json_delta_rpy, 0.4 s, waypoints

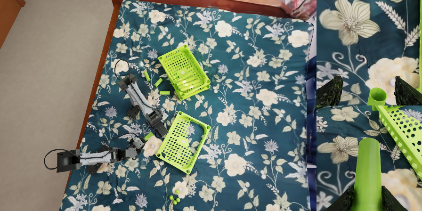R 197 50 102, 23 83 -51, 96 -26 1, 29. L 207 165 142, -1 5 -100, 99 -14 -2, 56. Camera 334 4 1265, -16 24 -96, 84 55 0

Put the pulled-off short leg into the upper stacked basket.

{"right": {"position": {"x": -8.4, "y": 15.4, "z": 13.0}, "rotation": {"roll": 1.5, "pitch": 0.2, "yaw": 4.6}, "grip": 0.00}, "left": {"position": {"x": -6.2, "y": -21.8, "z": 8.1}, "rotation": {"roll": -5.8, "pitch": 0.0, "yaw": -1.9}, "grip": 0.61}}
